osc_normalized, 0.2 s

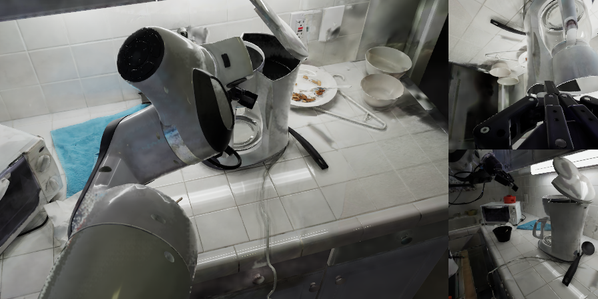R 407 -227 362, 46 -55 -69, 79 62 3, 0. Camera -209 3 908, 65 -21 -73, -31 -95 0

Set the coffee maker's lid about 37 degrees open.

[0.049, -0.154, 0.057, -0.010, -0.007, 0.135, 1.00]
